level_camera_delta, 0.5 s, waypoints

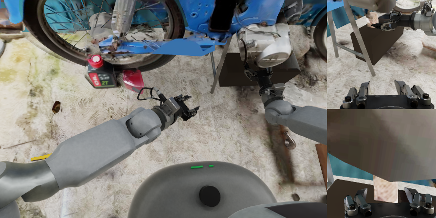R 494 751 528, -7 24 97, 98 -17 11, 73. L 183 703 283, 65 58 49, 61 -1 -79, 47. Camera 934, 8 94 33, 100 -9 0

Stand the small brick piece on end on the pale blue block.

R513493383500499500501 L500500500500500500499
